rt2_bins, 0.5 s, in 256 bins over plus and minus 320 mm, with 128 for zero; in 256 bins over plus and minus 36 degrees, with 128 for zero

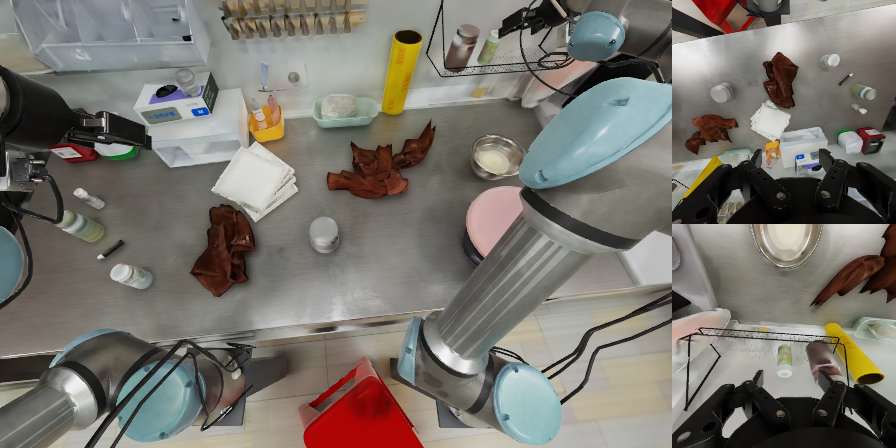R 837 -457 324, 62 12 -78, -19 98 0, 87. L 375 356 415, 47 -1 -88, 3 100 0, 88. Camera 77 10 746, 43 1 -90, 1 -100 0

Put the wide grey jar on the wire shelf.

0 107 186 108 127 132 183 0 128 128 128 128 128 128 0
